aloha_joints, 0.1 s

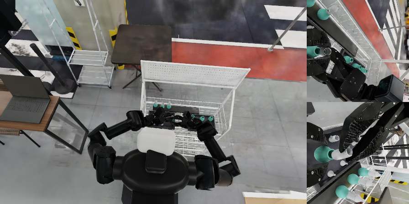R joints -7 -43 20 -109 -16 33 45, 450 -122 103, 35 73 -59, 90 -43 0, 37. L joints -40 33 -59 -115 53 44 8, 448 -116 177, 44 -73 -52, -86 -51 0, 18. Camera -101 12 1335, 50 2 -87, 7 -100 2
[-0.699, 0.570, -1.027, -2.007, 0.921, 0.762, 0.137, 0.20, -0.127, -0.748, 0.350, -1.907, -0.280, 0.568, 0.785, 0.40]

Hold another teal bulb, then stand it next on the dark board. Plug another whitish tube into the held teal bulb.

[-0.683, 0.574, -1.048, -1.988, 0.879, 0.720, 0.123, 0.00, -0.127, -0.748, 0.351, -1.907, -0.280, 0.568, 0.785, 0.00]
